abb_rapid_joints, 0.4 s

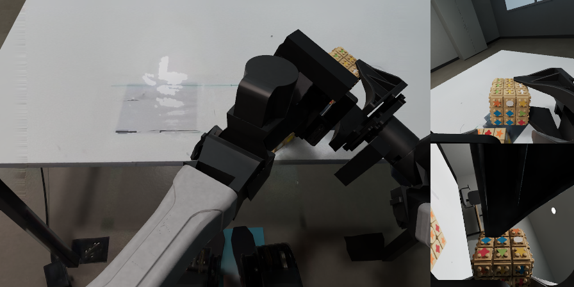R joints -2 112 68 61 -42 -68, 560 -189 189, 74 64 23, -5 -28 96, 62. L joints -34 117 112 -5 8 16, 511 -105 204, 74 -66 -17, -67 -69 -25, 73. Camera 110 48 629, 59 0 -81, -2 -100 -1
T_ROB_R: MoveAbsJ [-1.9,111.6,68.0,61.3,-41.5,-67.8], vmax, fine, tool0;
T_ROB_R: g_MoveTo 62.4;
T_ROB_L: MoveAbsJ [-34.0,117.1,111.7,-4.5,7.6,16.4], vmax, fine, tool0;
T_ROB_L: g_MoveTo 73.2;

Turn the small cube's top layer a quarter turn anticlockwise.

T_ROB_R: MoveAbsJ [-1.9,111.6,68.1,61.1,-41.5,-67.8], vmax, fine, tool0;
T_ROB_R: g_MoveTo 21.3;
T_ROB_L: MoveAbsJ [-34.9,118.0,112.7,-4.3,6.5,14.7], vmax, fine, tool0;
